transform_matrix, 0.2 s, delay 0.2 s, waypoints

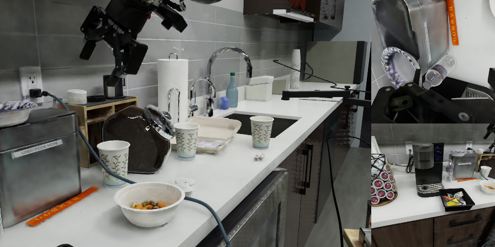R 670 -10 326, 55 -9 -83, -74 39 -54, 88. Camera 380 620 372, 17 -96 -21, -98 -18 0
matrix: -0.375 -0.743 0.554 0.670 -0.915 0.393 -0.092 -0.010 -0.149 -0.541 -0.827 0.326; gripper: 0.088

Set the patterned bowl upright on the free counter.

matrix: -0.093 -0.746 0.659 0.761 -0.996 0.075 -0.056 0.004 -0.008 -0.662 -0.750 0.296
